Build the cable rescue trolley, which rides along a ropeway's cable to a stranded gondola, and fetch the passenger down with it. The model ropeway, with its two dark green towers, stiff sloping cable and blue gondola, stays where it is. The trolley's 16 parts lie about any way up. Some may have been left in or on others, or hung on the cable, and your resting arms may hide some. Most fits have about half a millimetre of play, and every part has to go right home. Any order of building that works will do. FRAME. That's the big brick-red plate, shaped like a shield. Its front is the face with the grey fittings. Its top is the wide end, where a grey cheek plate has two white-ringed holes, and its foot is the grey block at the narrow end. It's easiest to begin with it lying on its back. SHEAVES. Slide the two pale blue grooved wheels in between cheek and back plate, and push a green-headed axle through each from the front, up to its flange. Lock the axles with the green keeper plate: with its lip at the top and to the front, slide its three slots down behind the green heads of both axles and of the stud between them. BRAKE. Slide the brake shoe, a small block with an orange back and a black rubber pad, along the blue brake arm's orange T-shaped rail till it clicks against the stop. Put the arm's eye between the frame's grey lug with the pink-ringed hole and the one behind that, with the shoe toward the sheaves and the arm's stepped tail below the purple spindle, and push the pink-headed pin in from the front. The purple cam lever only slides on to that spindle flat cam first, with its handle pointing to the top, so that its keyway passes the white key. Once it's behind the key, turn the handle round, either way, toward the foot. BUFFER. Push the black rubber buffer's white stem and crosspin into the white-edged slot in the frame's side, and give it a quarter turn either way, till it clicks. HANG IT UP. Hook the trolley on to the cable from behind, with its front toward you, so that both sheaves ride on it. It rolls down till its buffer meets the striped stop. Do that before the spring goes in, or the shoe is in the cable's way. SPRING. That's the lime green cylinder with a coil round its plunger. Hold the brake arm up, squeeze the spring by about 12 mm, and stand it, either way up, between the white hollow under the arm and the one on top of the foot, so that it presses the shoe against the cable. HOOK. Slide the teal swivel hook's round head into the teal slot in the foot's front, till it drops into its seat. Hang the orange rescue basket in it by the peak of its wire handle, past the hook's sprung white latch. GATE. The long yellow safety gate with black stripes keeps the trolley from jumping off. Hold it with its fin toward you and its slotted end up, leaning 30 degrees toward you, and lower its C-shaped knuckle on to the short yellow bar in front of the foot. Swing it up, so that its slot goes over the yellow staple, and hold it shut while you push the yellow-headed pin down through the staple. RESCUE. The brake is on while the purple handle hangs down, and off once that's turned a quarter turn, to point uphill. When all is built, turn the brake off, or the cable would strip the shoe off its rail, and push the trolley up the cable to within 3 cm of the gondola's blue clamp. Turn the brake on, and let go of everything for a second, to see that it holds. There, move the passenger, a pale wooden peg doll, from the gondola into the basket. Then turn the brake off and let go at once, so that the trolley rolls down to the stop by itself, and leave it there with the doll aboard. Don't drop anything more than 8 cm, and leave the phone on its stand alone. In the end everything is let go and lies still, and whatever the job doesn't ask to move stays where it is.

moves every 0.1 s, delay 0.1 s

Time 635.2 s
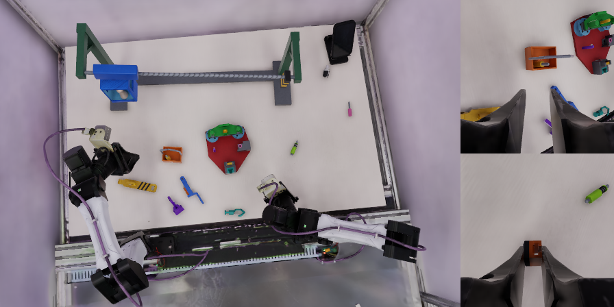C579 R538834285477558578582469548018 L422803305542561567587452490025

R491481518521520529490
R493482517521519529490
R494483516521519528490
R494482515521519528490
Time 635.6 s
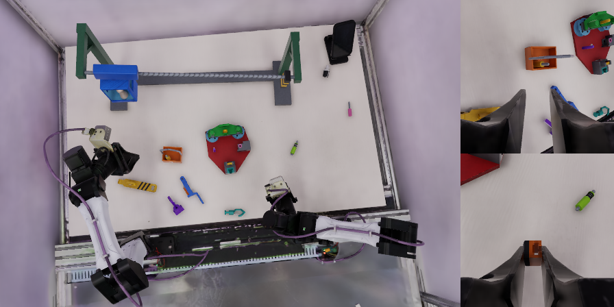C579 R538832289481540590593478530018 L422803305542561567587452490025

R494485513519517527490
R495489511517516526490
R495497508513512523490
R493503505510508520490
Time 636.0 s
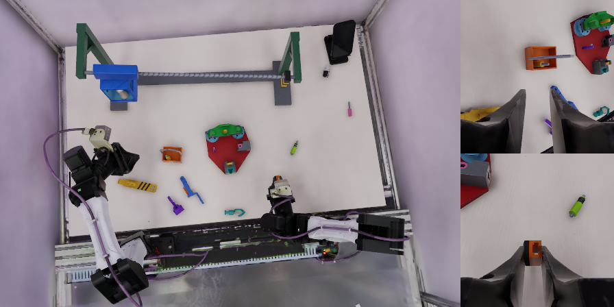C579 R538833292489524596598486515018 L422803305542561567587452490025

R492500503507505517490
R491499502506503516490
R490495502505502517490
R493496501504502513490
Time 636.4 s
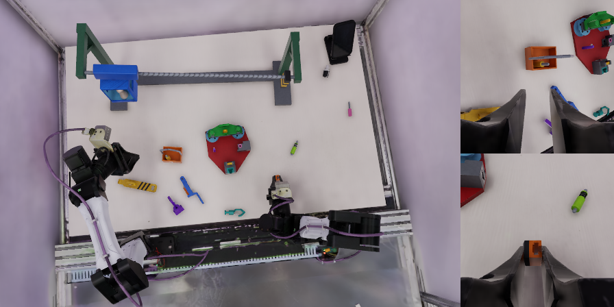C579 R537838293491519598599492510018 L422803305542561567587452490025

R495497500504502511490
R494495501504502511490
R496499500503502509490
R497501500503501508490
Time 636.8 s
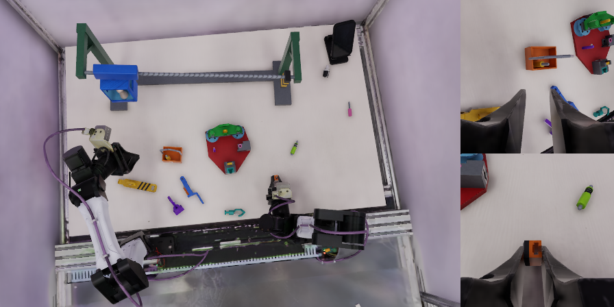C579 R537841293491519598599493510018 L422803305542561567587452490025

R496499500503501508490
R497500500503501508490
R496497500503501508490
R496494500503501508490
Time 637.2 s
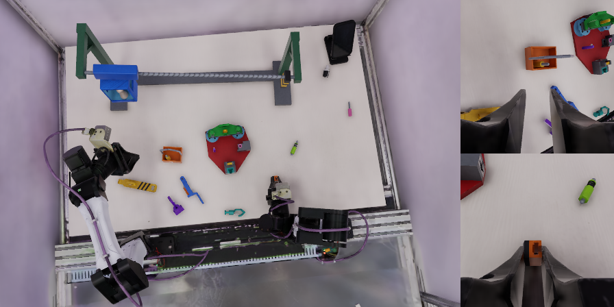C579 R537843293492518598599494510018 L422803305542561567587452490025

R496493500502501507490
R496493499502500506490
R497494499502500505490
R497494499502500505490
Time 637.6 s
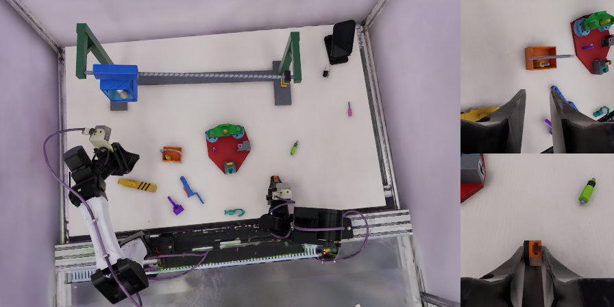C579 R537843294492517598600497509018 L422803305542561567587452490025

R498494499502500504490
R500496500
R501497500
hold
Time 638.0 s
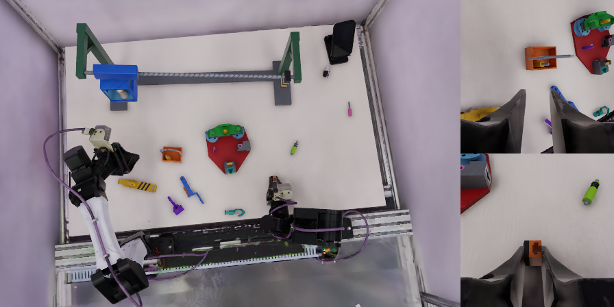C579 R536842293490516598600501509018 L422803305542561567587452490025

hold
hold
hold
R500503500
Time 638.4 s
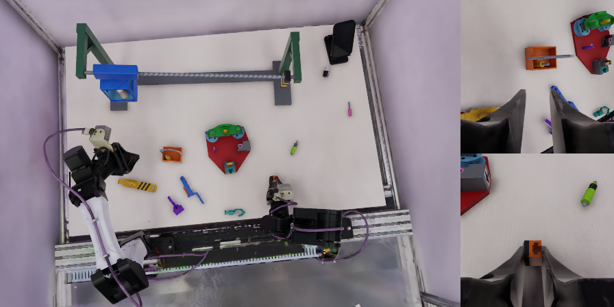C579 R536841293491515598600501509018 L422803305542561567587452490025

R500505500
R500506500
R500506500
R499503500
hold
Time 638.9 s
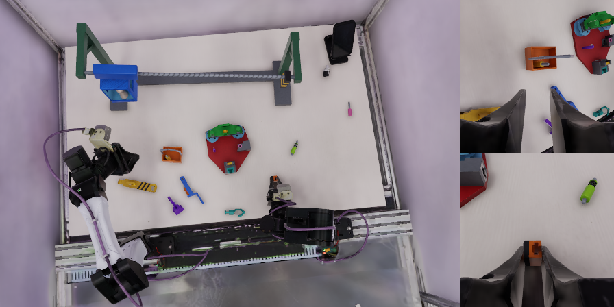C579 R537843293492515598600499509018 L422803305542561567587452490025

hold
hold
hold
hold
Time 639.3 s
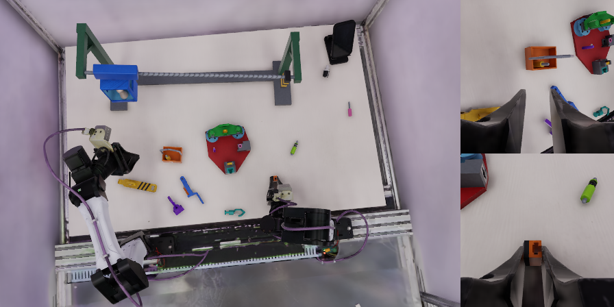C579 R536843293492515599600501508018 L422803305542561567587452490025

R499501500499500500514
R499501500499500500512
R499501500499500500511
R498500500
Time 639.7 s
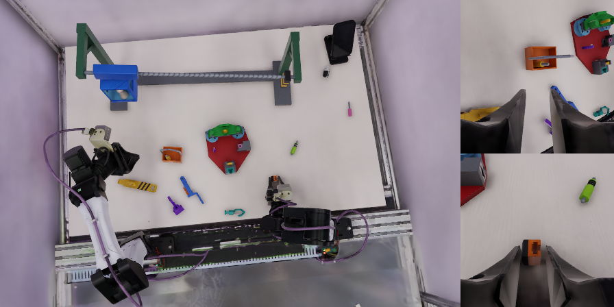C579 R537843293492515599600499508029 L422803305542561567587452490025

R497500500
R497500500
R497495490495499502500
R498492482492499501500
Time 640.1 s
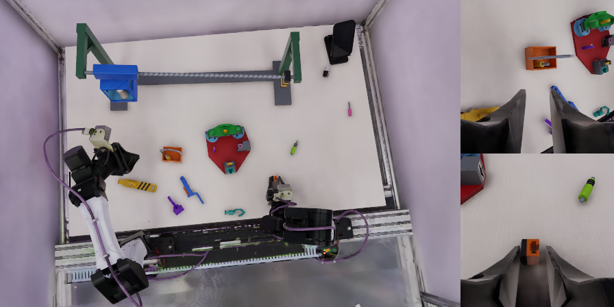C579 R537844293492516598600499508029 L422803305542561567587452490025

R499489477491499500500
R512500480492500492500
R523508480492500485500
R524506482492501486500
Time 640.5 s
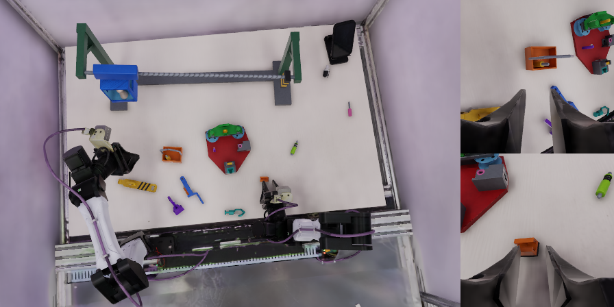C579 R532840288488521597599508510029 L422803305542561567587452490025

R521500484493501490500
R520500488495502491500
R519501490496502492500
R515499491496502493500
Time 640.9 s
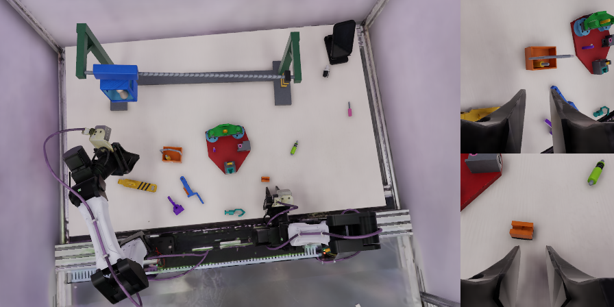C579 R534839284489527596599505510029 L422803305542561567587452490025

R511498491496501494500
R509498492497501495500
R508500495498500495500
R507500498500500496500
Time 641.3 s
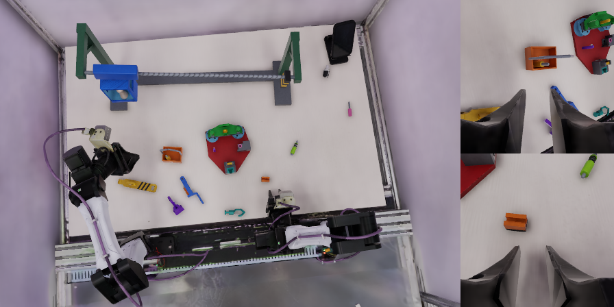C579 R536838281491532594600503508029 L422803305542561567587452490025

R505501499500500496500
R504500500501500496500
R503500499501499496500
R502500500501499497500
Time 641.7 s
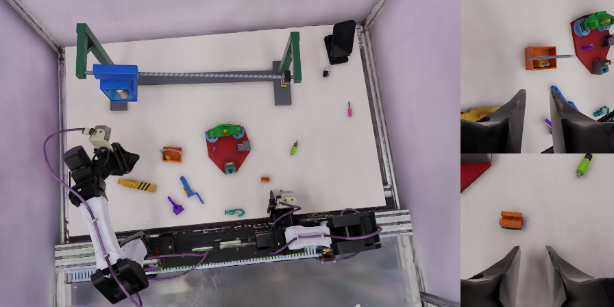C579 R537838281492532594600502508029 L422803305542561567587452490025

hold
hold
hold
R503497503494505499500
R505494506488511499500
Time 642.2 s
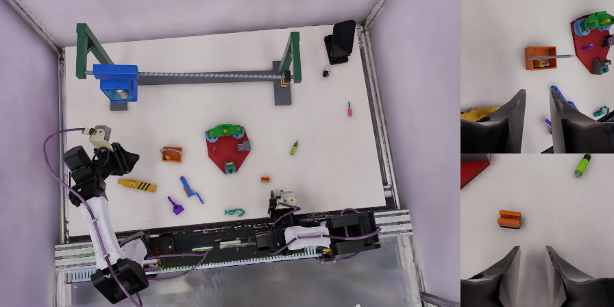C579 R538838281492533594600500508029 L422803305542561567587452490025

R507491508482514500500
R510490507479515500500
R514493505477512499500
R515495504476511498500
